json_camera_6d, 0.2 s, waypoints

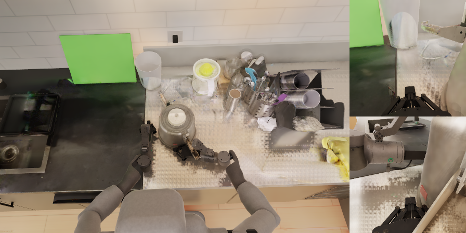R -1 172 1249, -95 -14 29, 26 -85 45, 0. L -141 29 1323, 2 -79 61, 100 2 -1, 0. Camera 1222, -1 -47 -88
{"right": {"position": [-0.001, 0.172, 1.249], "rotation": [-0.184, -0.500, -0.846, 0.264, -0.855, 0.447], "gripper": 0.000}, "left": {"position": [-0.141, 0.029, 1.323], "rotation": [0.001, -0.613, -0.790, 1.000, 0.018, -0.013], "gripper": 0.000}}

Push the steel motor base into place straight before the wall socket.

{"right": {"position": [0.006, 0.142, 1.247], "rotation": [-0.157, -0.481, -0.863, 0.316, -0.852, 0.417], "gripper": 0.000}, "left": {"position": [-0.104, 0.026, 1.313], "rotation": [-0.020, -0.600, -0.800, 0.995, 0.064, -0.073], "gripper": 0.000}}
